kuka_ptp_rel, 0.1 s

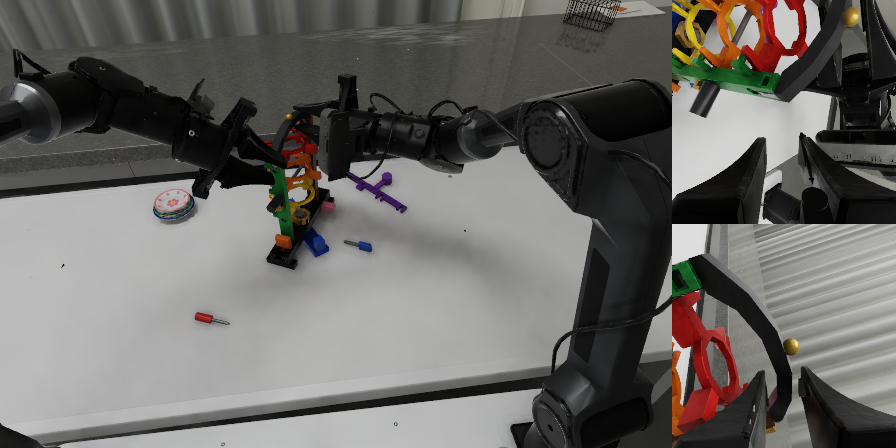R joints 13 108 -62 -58 -55 -33, 434 -24 223, 58 81 -5, 24 -11 96, 21. L joints -18 95 -74 -59 56 -2, 326 24 215, 19 -78 -60, 11 -59 80, 25. Camera -172 -31 582, 72 -4 -70, -9 -99 -4

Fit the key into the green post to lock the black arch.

R: PTP_REL {A1 -1.07, A2 -0.64, A3 0.93, A4 -0.78, A5 -0.87, A6 0.16}
R: GRIP(20.7)
L: GRIP(25.2)
